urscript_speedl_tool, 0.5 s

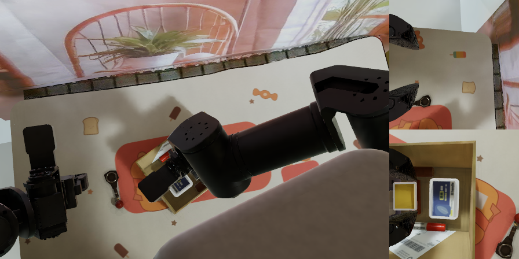R -5 979 166, -3 100 4, -64 -5 77, 51. L -290 870 115, -23 93 30, 97 18 19, 60. Camera 1028, 0 97 25, 100 0 0

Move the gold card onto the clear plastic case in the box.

speedl(in_tool([0.000, 0.002, -0.018, -0.03, 0.00, 0.01]), a=5) # right
rq_move(131) # right
speedl(in_tool([0.000, 0.000, 0.000, 0.00, 0.00, 0.00]), a=5) # left
rq_move(89) # left
